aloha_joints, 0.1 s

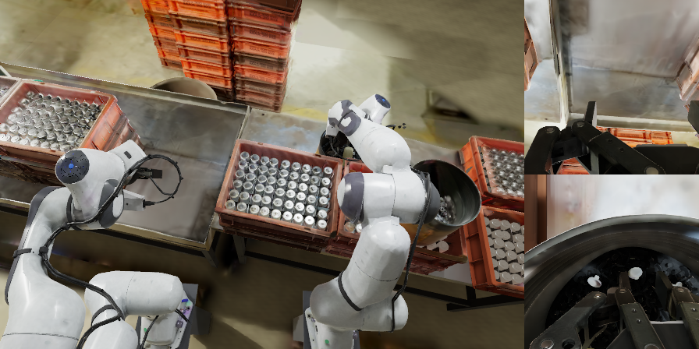R joints -1 26 -5 -104 28 124 75, 639 -298 151, 0 36 -93, 99 -14 -5, 30. L joints 1 -62 8 -161 4 126 4, 347 352 388, 46 -1 -89, 1 100 -1, 88. Camera -84 -37 1192, 49 1 -87, 6 -100 1
[0.024, -1.089, 0.137, -2.804, 0.078, 2.191, 0.075, 1.00, -0.019, 0.446, -0.095, -1.816, 0.492, 2.170, 1.303, 0.34]

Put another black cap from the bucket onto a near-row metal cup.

[0.024, -1.089, 0.137, -2.804, 0.078, 2.191, 0.075, 1.00, -0.016, 0.454, -0.089, -1.824, 0.501, 2.185, 1.297, 0.34]
